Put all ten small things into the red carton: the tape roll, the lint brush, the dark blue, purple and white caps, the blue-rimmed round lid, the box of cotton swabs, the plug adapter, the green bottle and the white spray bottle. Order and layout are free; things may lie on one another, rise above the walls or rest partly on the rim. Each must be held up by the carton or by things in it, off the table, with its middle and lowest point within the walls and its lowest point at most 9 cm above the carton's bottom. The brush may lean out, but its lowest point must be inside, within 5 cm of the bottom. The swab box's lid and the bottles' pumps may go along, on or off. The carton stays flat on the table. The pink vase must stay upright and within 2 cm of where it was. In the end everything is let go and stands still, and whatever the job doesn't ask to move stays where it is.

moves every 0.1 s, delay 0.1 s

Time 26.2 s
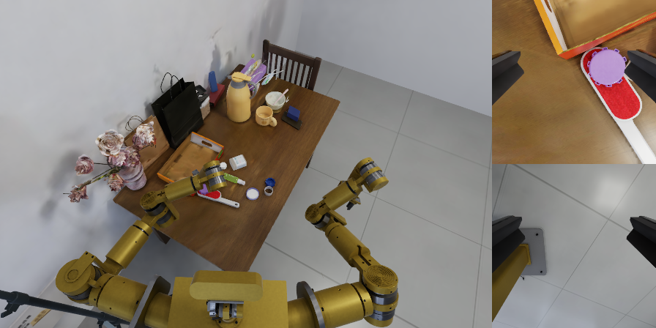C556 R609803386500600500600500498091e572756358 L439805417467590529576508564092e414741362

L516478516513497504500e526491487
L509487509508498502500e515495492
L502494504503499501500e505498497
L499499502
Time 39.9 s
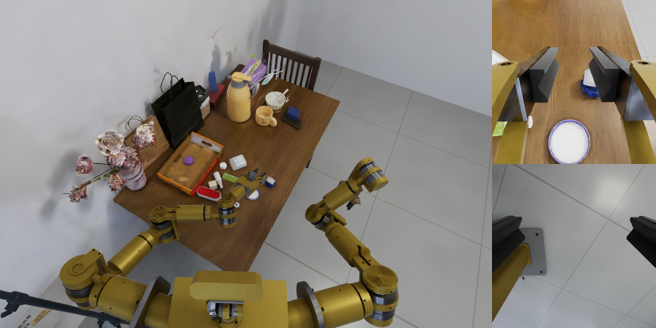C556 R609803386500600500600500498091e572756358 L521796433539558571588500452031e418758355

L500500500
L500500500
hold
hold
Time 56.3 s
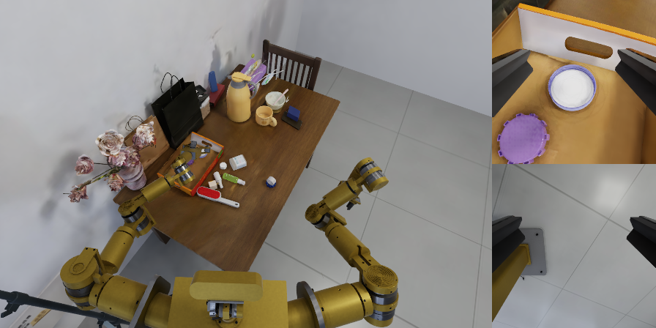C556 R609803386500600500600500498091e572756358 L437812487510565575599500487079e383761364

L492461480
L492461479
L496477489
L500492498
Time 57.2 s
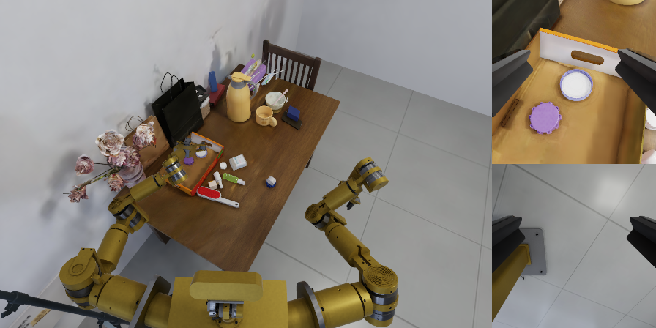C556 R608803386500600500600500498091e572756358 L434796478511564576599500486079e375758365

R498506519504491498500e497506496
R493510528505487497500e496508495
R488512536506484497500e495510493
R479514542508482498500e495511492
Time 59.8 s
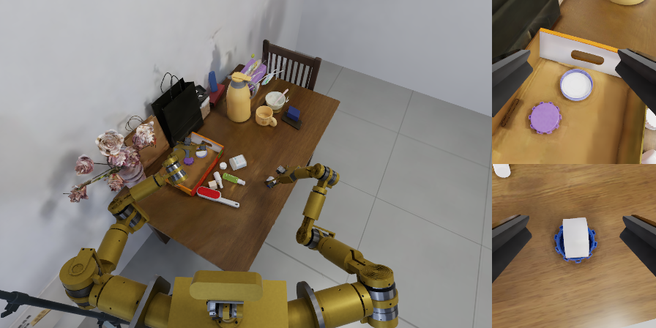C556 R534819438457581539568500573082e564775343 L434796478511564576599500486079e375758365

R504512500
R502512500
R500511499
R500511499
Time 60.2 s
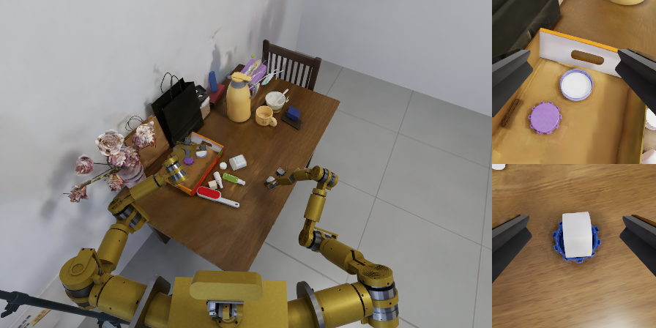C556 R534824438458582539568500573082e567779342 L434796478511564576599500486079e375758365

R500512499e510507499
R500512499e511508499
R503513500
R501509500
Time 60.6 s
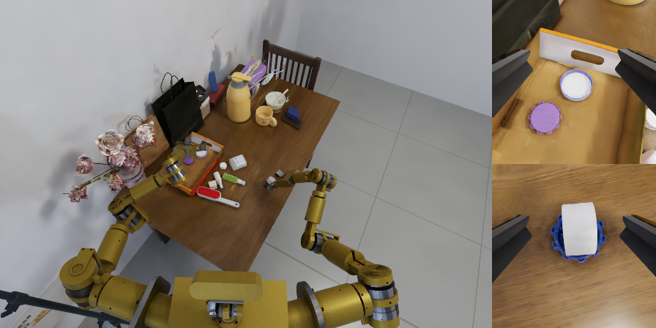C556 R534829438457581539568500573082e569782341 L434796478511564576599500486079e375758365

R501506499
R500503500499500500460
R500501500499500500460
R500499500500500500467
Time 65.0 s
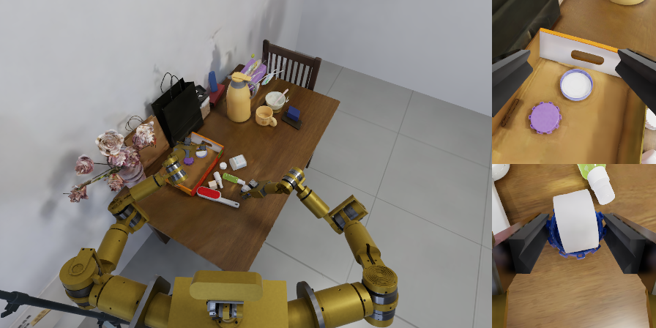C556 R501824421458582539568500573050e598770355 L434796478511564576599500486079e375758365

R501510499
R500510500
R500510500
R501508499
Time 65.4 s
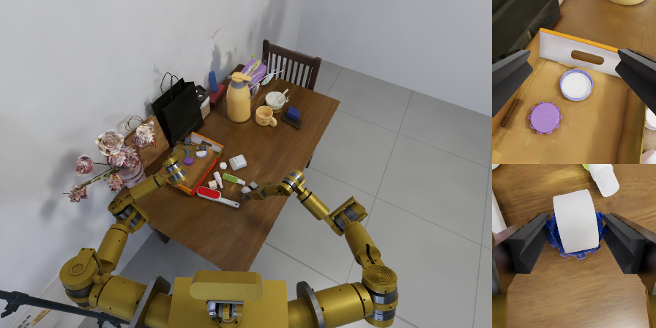C556 R501828421457582539568500573050e599771354 L434796478511564576599500486079e375758365

R501506499
R500503499500500500515
R500501500500500500515
R500500500500499500512
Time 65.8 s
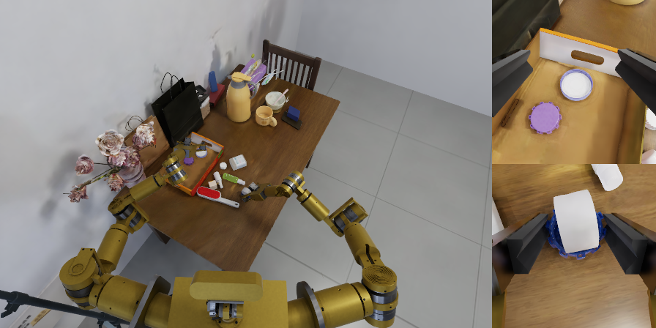C556 R501830421457582539568500573057e599772354 L434796478511564576599500486079e375758365

hold
hold
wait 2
R500494500
R500489500
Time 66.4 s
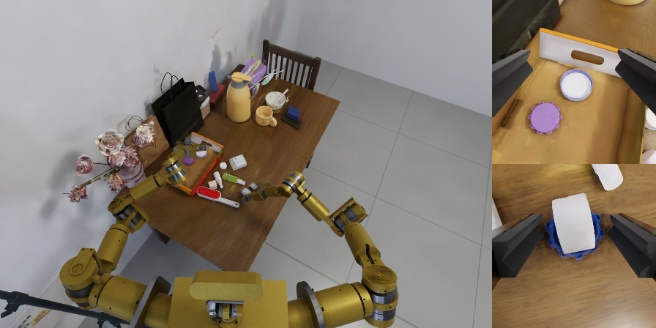C556 R501830421457582539568500574064e599772354 L434796478511564576599500486079e375758365

R500478501
R499469501
R499464502
R499462502
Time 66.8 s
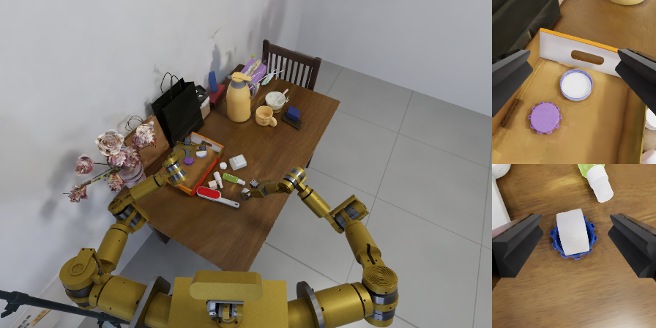C556 R502821421458582539568500574064e598768356 L434796478511564576599500486079e375758365

R499477502
R499492502
hold
hold
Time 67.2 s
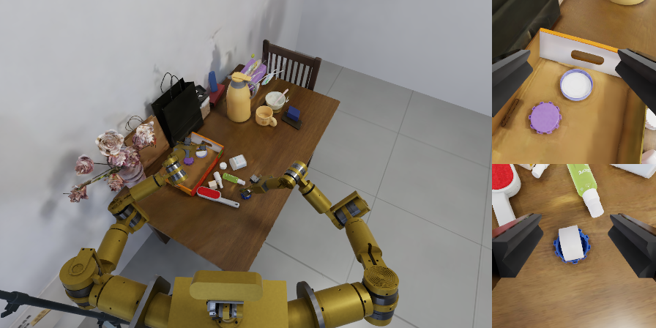C556 R502812421457581539568500574064e598763358 L434796478511564576599500486079e375758365

hold
R506499499499502499500e503497501
R525495496495506499500e514491505
R547490492492510498500e528483508
R567486489490514496500e539475510
R580483485489516494500e545470508
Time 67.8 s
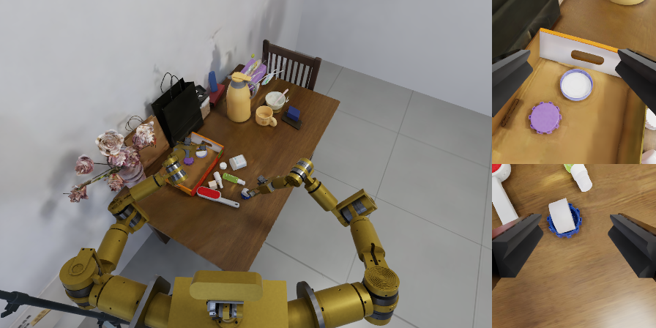C556 R515811416463586535576506565064e605759360 L434796478511564576599500486079e375758365

R586481481489517493500e547469504
R581483479491516493500e544471500
R566485483494513494500e535477498
R542490490497508496500e521486498
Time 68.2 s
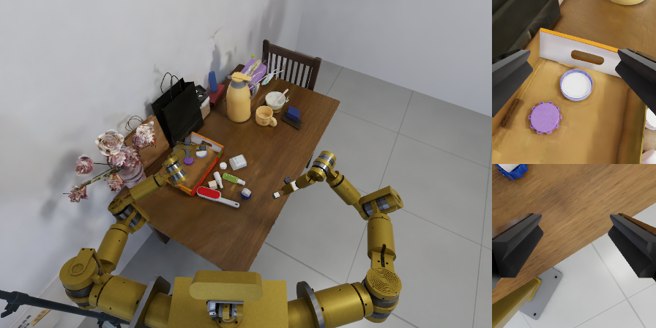C556 R547804406479594526589508544064e622748362 L434796478511564576599500486079e375758365

R517496497499503498500e508494499
R504499500
hold
hold
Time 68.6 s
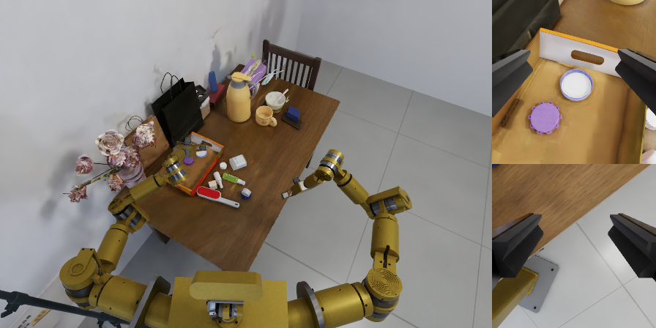C556 R555803404483595526592506539064e627745361 L434796478511564576599500486079e377758365

hold
L519506491498503500500e509500501
L566522466493509501500e530502500
L616536433489517502500e555503498
L643539403487523503500e570504492
L588521436492515502500e544502493
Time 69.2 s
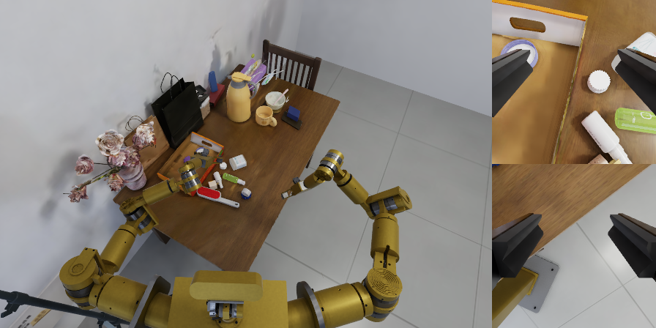C556 R555802404483595526592506539064e627745361 L465807458520573565596500471079e389759364

L581517430493515502500e543501489
L585522412492517504500e549500485
L569513427494515503500e540500486
L529504469498506501500e517499493
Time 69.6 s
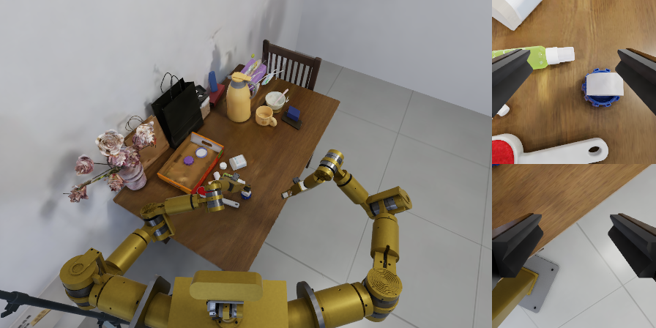C556 R555802404483595526592506539064e627745361 L499816425530581550586500449079e408759359

L507500493
hold
hold
hold
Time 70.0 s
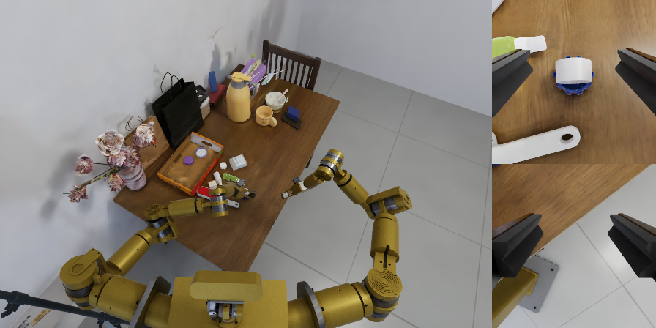C556 R555802404483595526592506539064e627745361 L503817420531582548584500446079e412759358

L500505501500499500500
L499509501500497500500
L499511500
L500511499
L500511499
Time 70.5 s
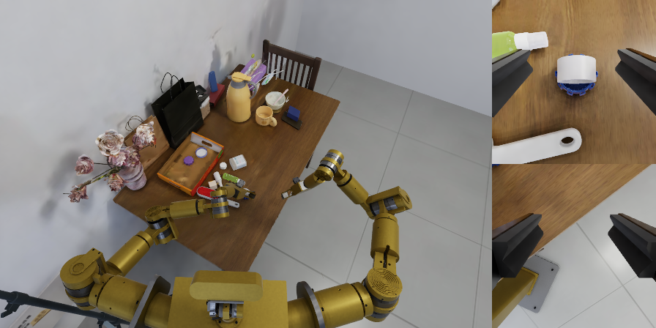C556 R555802404483595526592506539064e627745361 L503820421529582549586500449079e412760357

L500511500e496499502
L500511500e496498503
L497510501
L498511500
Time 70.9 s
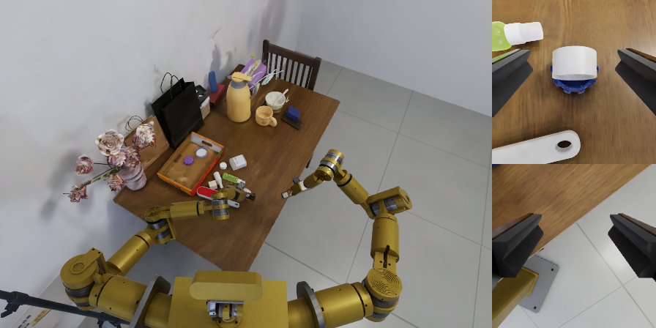C556 R555802404483595526592506539064e627745361 L503824421529582549586500449079e411761357

L499512500
L500511500
L500511500
L500509499
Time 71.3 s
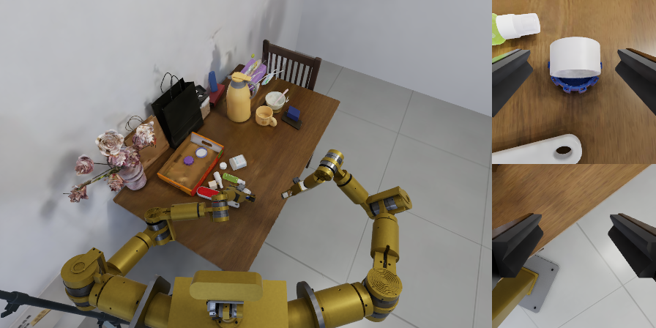C556 R555802404483595526592506539064e627745361 L503828421530582549586500449079e411763356

L499506499e497497503
L500503500500500500460e498495503
L499499502501500500460
L500499500500500500471
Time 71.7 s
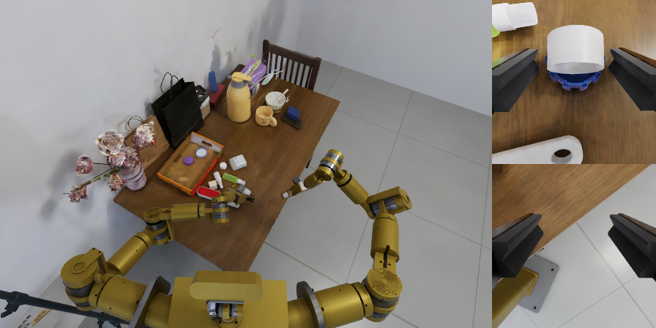C556 R555802404483595526592506539064e627745361 L503831420529582549586500449059e410763357

L499500500500500500489
L500500501500500500488
L500501500500500500488
L500493500
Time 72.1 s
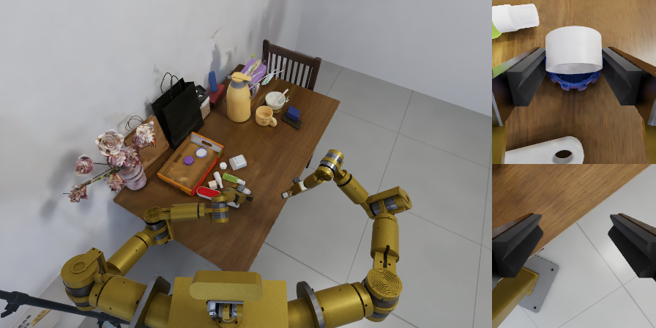C556 R555802404483595526592506539064e627745361 L503831421529582549586500449051e410763357

L500488500
L501477501
L501469500
L495463504500497500490
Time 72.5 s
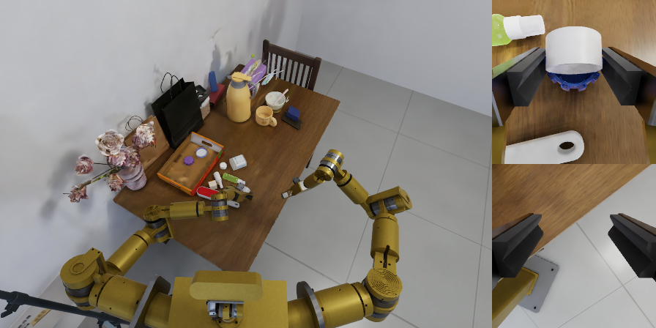C556 R555802404483595526592506539064e627745361 L502825421529582549586500450051e410760358

L489459507500495500490
L484458509501492500490
L481458509501490500490
L479458509501490499490e497471509
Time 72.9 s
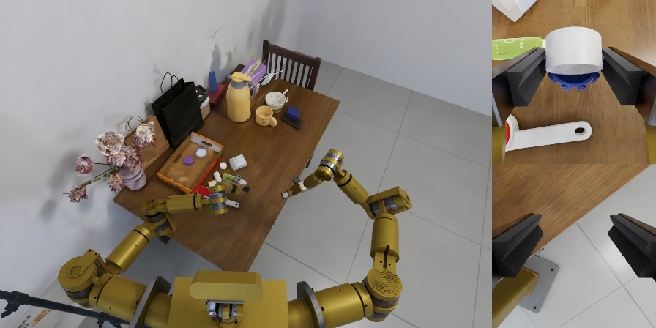C556 R555802404483595526592506539064e627745361 L496809423523583551591501458051e411751361

L477458511501489499490e496469509
L486474509501494500490
L498491504
hold
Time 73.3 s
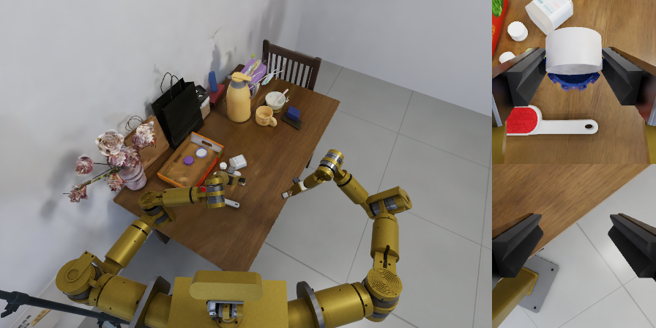C556 R555802404483595526592506539064e627745361 L490796426518582554595500468051e410742364

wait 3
L482504513499494499490e494504502
L433517544499479498490e476517505
L374533567499464498490e456530506
L411526542499477500490e469521503
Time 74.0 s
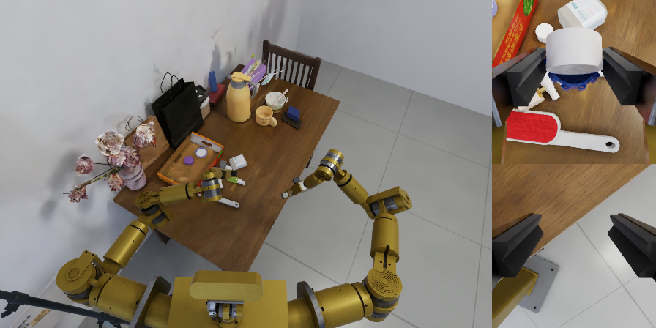C556 R555802404483595526592506539064e627745361 L471800439508582557599497489051e404746365

L397531532498475501490e466522500
L362535533500466502490e457527497
L382532519499473503490e463522496
L449515504499489501490e483509498
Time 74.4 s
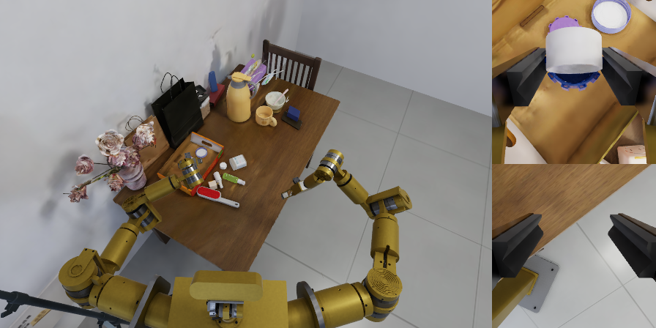C556 R555802404483595526592506539064e627745361 L422813455483582554595499531051e389756366

L490504500
hold
hold
hold
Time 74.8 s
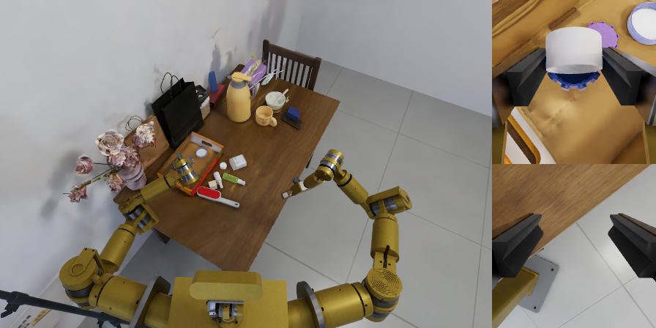C556 R555802404483595526592506539064e627745361 L415815456479582553593500537051e385758365

L500504501
L500509501
L500511500
L500512500
L500512500
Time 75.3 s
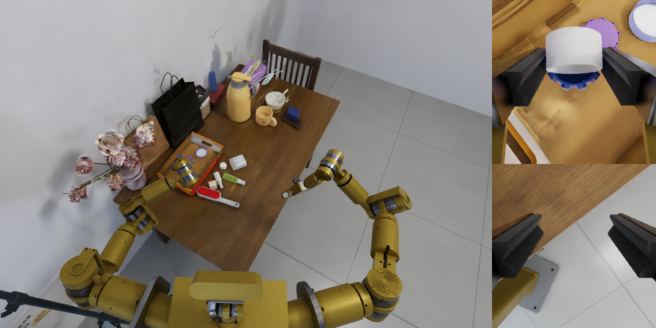C556 R555802404483595526592506539064e627745361 L415818456480582553593499537051e385760365

L499512499
L499511499
L499511499
L500512499
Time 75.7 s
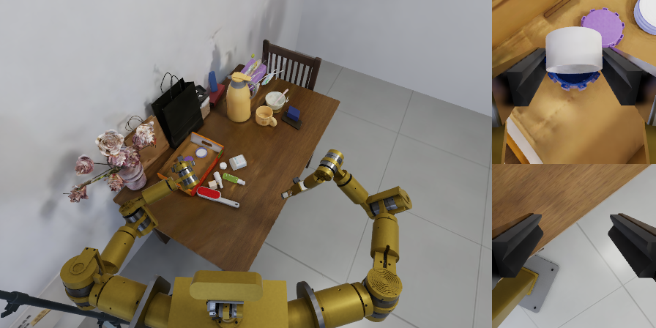C556 R555802404483595526592506539064e627745361 L415823456480582553593499536051e385762364

L500512500
L500512500
L500512499
L499509499
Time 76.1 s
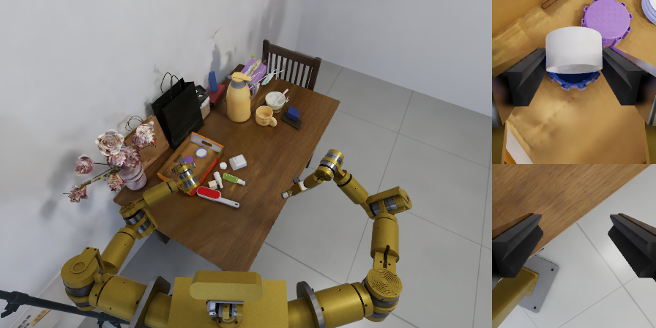C556 R555802404483595526592506539064e627745361 L415827457480582553593499537051e385764363

L499506499
L500503500500500501514
L500501500500500500514
L501500500500500500512
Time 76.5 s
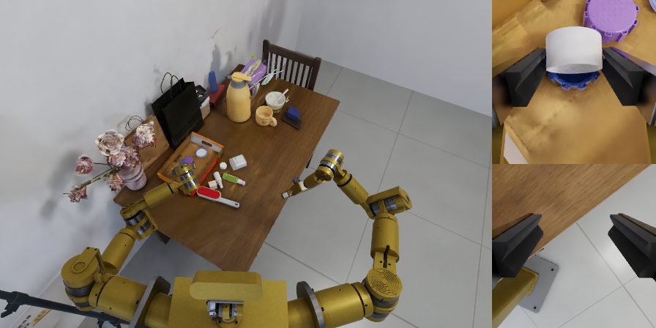C556 R555802404483595526592506539064e627745361 L415830456479582553593500537057e385765362

hold
hold
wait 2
L500494500
L500488500
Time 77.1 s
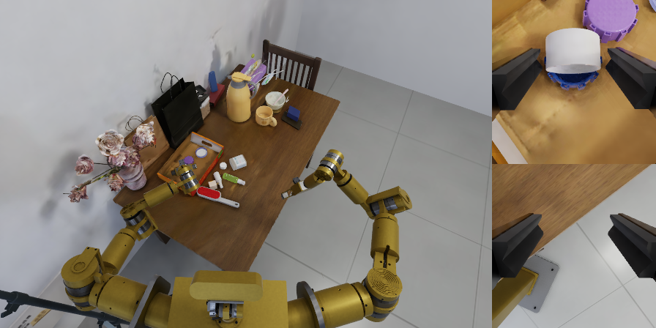C556 R555802404483595526592506539064e627745361 L415830456479582553593500537063e385765362

L500477501
L500469501
L507463498500503500500
L512460494501506500500
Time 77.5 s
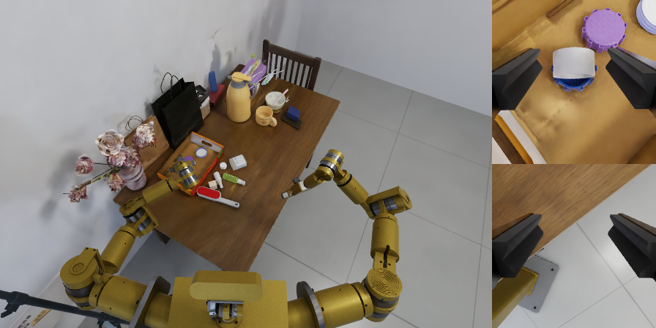C556 R555802404483595526592506539064e627745361 L415820455479582552593501536063e386760364

L515459491501508501488
L518459488500510501488
L520459487501511501492
L521459486501511501500
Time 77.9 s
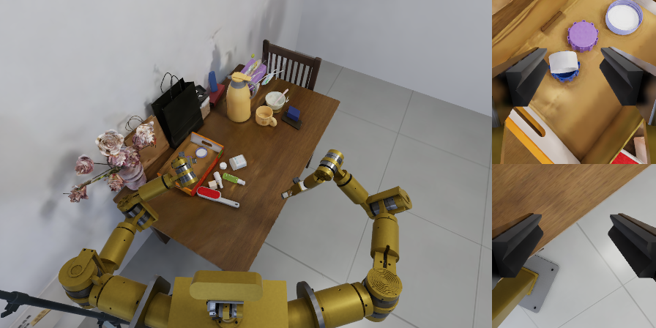C556 R555802404483595526592506539064e627745361 L422803450485582555597502524052e385755366

L513476492501506501500
L504491500
hold
hold
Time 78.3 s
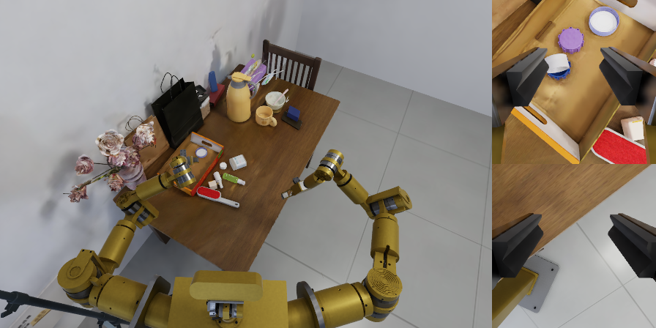C556 R555802404483595526592506539064e627745361 L426795448488581557599503516051e385751368

hold
L501501499499501500500e500500500
L503503498498503501500e500500500
L505505497498506502500e500501500
L507507496497508502500e499502499
L508509494496511503500e499502499
